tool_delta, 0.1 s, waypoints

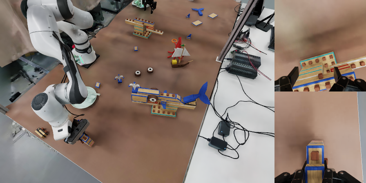R -313 827 271, 18 98 -8, -49 2 -87, 32. L 95 704 1371, -2 100 1, 73 2 -69, 74. Camera 901, -1 82 57, 100 1 0

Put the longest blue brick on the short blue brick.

R486491491500509498468 L500500500500500501501
